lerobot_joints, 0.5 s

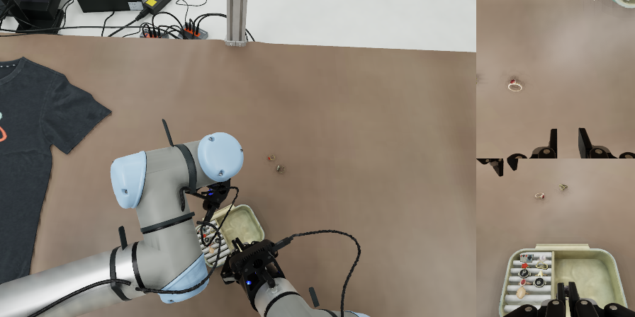R joints 6 -67 101 -50 55 48, 327 -44 90, 62 35 -71, 49 -87 0, 7. L joints -29 -143 -87 -60 -89 42, 460 136 113, 14 46 -88, -95 33 2, 24. Camera 211 -28 844, 40 -1 -92, 3 -100 3
{"right_j1.pos": 6.1, "right_j2.pos": -66.5, "right_j3.pos": 100.6, "right_j4.pos": -49.6, "right_j5.pos": 55.2, "right_j6.pos": 48.0, "right_grip.pos": 9, "left_j1.pos": -28.9, "left_j2.pos": -142.7, "left_j3.pos": -86.5, "left_j4.pos": -60.3, "left_j5.pos": -88.6, "left_j6.pos": 42.4, "left_grip.pos": 27}

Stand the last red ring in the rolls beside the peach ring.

{"right_j1.pos": 5.9, "right_j2.pos": -64.5, "right_j3.pos": 98.2, "right_j4.pos": -49.3, "right_j5.pos": 55.1, "right_j6.pos": 48.1, "right_grip.pos": 0, "left_j1.pos": -30.4, "left_j2.pos": -141.7, "left_j3.pos": -83.1, "left_j4.pos": -63.8, "left_j5.pos": -87.2, "left_j6.pos": 43.3, "left_grip.pos": 26}
